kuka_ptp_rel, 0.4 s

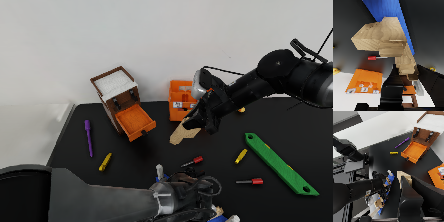R joints 26 96 -76 49 59 -70, 296 -4 268, -1 73 -68, 96 -19 -21, 13. L joints -69 108 -58 41 49 60, 215 30 92, 47 16 -87, -32 95 0, 48. Camera 27 36 628, 65 3 -76, -1 -100 -4

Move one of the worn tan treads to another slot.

R: PTP_REL {A1 4.44, A2 1.90, A3 1.91, A4 -8.04, A5 -1.81, A6 -3.07}
R: GRIP(7.0)
L: PTP_REL {A1 0.11, A2 -4.00, A3 0.66, A4 -1.76, A5 2.56, A6 2.89}
L: GRIP(42.3)
